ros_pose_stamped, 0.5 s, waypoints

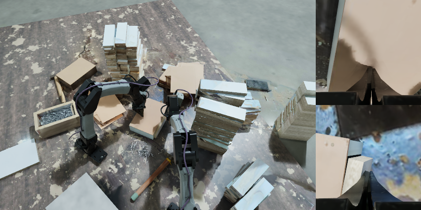R 450 76 47, 62 40 -68, 35 -91 -21, 0. L 330 195 73, 18 -16 -97, 48 -85 23, 0. Camera -178 -267 1103, 48 33 -81, 58 -82 1
right_pose: {position: {x: 0.4504, y: 0.0756, z: 0.0471}, orientation: {x: -0.908, y: -0.128, z: -0.363, w: 0.167}}
right_gripper: {position: 0.0000}
left_pose: {position: {x: 0.3301, y: 0.1952, z: 0.0733}, orientation: {x: 0.959, y: 0.257, z: 0.068, w: 0.100}}
left_gripper: {position: 0.0000}

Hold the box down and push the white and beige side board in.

right_pose: {position: {x: 0.4429, y: 0.1017, z: 0.0188}, orientation: {x: -0.917, y: -0.140, z: -0.346, w: 0.139}}
right_gripper: {position: 0.0003}
left_pose: {position: {x: 0.3116, y: 0.2045, z: 0.0516}, orientation: {x: 0.963, y: 0.259, z: 0.030, w: 0.064}}
